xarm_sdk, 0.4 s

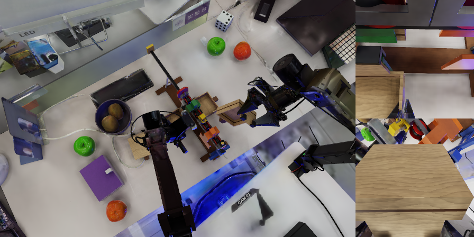R 279 -123 314, 16 73 -66, -73 -36 -58, 62. L 402 13 83, -11 -61 -79, -99 11 5, 3. Camera 277 158 1062, 17 -16 -97, -63 -77 1
right.set_servo_cartesian([279.1, -123.2, 313.9, -138.8, 28.4, -40.9])
right.set_gripper_position(625)
left.set_servo_cartesian([401.8, 12.9, 82.7, 176.0, -38.0, -94.0])
left.set_gripper_position(29)

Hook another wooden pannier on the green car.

right.set_servo_cartesian([276.5, -121.0, 315.8, -138.3, 29.4, -39.7])
right.set_gripper_position(207)
left.set_servo_cartesian([402.7, 13.4, 79.3, 176.0, -37.6, -94.0])
left.set_gripper_position(0)
